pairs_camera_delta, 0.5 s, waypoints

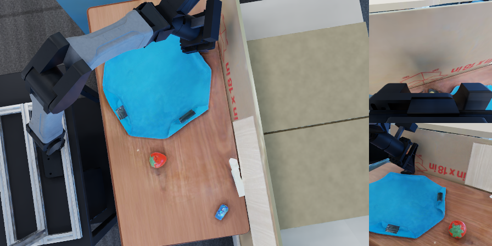R 56 -216 1053, 74 13 66, -10 99 -9, 44. Camera 1052, 0 -7 -100

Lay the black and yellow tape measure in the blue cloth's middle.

position x=-1 y=-1 z=-1 rotation rx=-0.1 ry=+0.3 rz=+0.4 grip=-44
